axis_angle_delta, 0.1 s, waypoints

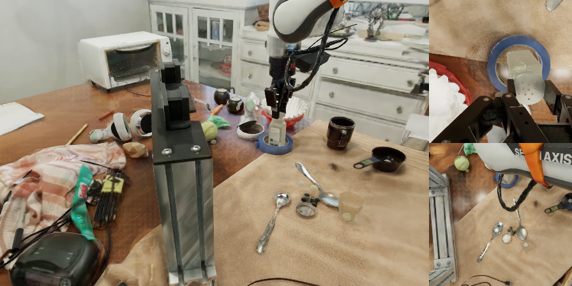R 619 -205 119, -6 2 -100, 15 99 1, 38. Camera 391 552 474, 44 -74 -51, -86 -51 0

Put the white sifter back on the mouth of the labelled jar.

position: 0.0 0.2 -0.1; rotation: 0.29 -0.21 0.93 0.2; gripper: 0.0
